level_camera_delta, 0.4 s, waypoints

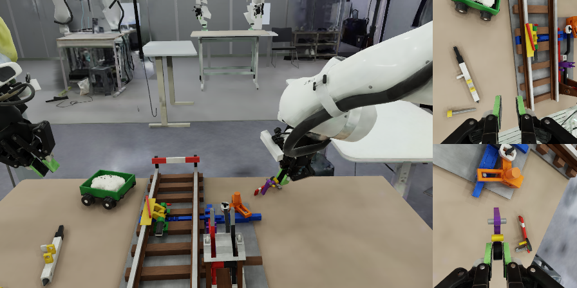R 175 448 729, -29 93 22, -42 -32 85, 12. L -345 317 561, 41 89 19, 91 -41 -2, 20. Camera 557, 0 43 90, 100 1 0

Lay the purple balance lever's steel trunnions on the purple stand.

R429473456508455478488 L500500500500500500500
